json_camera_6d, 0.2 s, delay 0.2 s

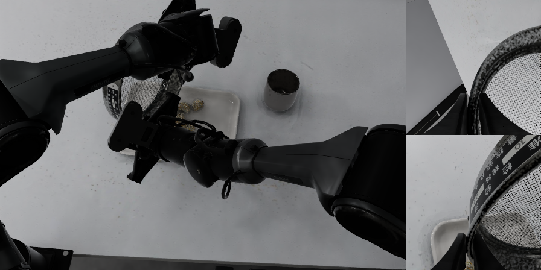R -127 -11 713, -61 -21 77, 42 -90 9, 6. L -58 -194 702, -20 -30 93, -30 93 23, 10. Camera 726, 0 -50 -87
{"right": {"position": [-0.127, -0.011, 0.713], "rotation": [-0.673, -0.375, -0.637, 0.421, -0.903, 0.087], "gripper": 0.006}, "left": {"position": [-0.058, -0.194, 0.702], "rotation": [0.934, 0.229, 0.275, -0.296, 0.926, 0.235], "gripper": 0.010}}

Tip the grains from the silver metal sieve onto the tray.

{"right": {"position": [-0.089, 0.010, 0.708], "rotation": [-0.868, -0.169, -0.467, 0.130, -0.985, 0.116], "gripper": 0.000}, "left": {"position": [-0.078, -0.187, 0.705], "rotation": [0.995, -0.041, 0.086, 0.027, 0.987, 0.159], "gripper": 0.000}}
